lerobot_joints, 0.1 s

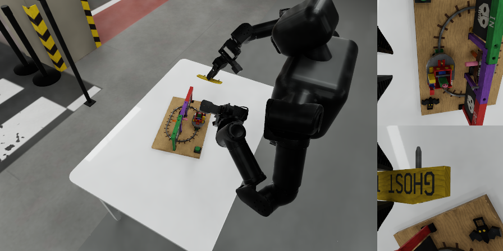R joints -57 -68 73 -93 57 -32 35, 500 -313 152, 39 15 -91, 18 96 23, 36. L joints 14 25 -15 -142 108 43 80, 296 46 228, 42 -39 -82, 14 -87 48, 24. Camera 49 745 1082, 31 -55 -78, -87 -50 0
{"right_j1.pos": -56.8, "right_j2.pos": -68.2, "right_j3.pos": 72.8, "right_j4.pos": -93.0, "right_j5.pos": 57.3, "right_j6.pos": -31.7, "right_j7.pos": 34.9, "right_grip.pos": 36, "left_j1.pos": 14.2, "left_j2.pos": 25.1, "left_j3.pos": -14.7, "left_j4.pos": -142.2, "left_j5.pos": 107.9, "left_j6.pos": 42.6, "left_j7.pos": 80.3, "left_grip.pos": 24}

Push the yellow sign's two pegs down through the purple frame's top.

{"right_j1.pos": -56.7, "right_j2.pos": -67.6, "right_j3.pos": 71.5, "right_j4.pos": -96.3, "right_j5.pos": 51.7, "right_j6.pos": -29.8, "right_j7.pos": 39.6, "right_grip.pos": 0, "left_j1.pos": 13.5, "left_j2.pos": 27.2, "left_j3.pos": -12.8, "left_j4.pos": -143.0, "left_j5.pos": 111.0, "left_j6.pos": 37.7, "left_j7.pos": 76.2, "left_grip.pos": 25}
